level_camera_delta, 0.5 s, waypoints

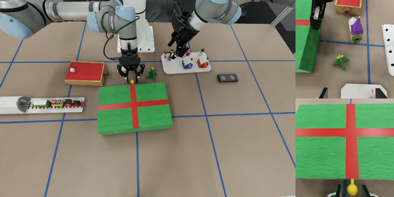R -53 595 377, 5 91 -42, -99 0 -12, 43. L 151 534 526, -41 91 -6, -14 0 99, 88. Camera 707, 4 91 42, 100 -5 0

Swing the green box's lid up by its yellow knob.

R499505496500500500497 L500500500500500500501
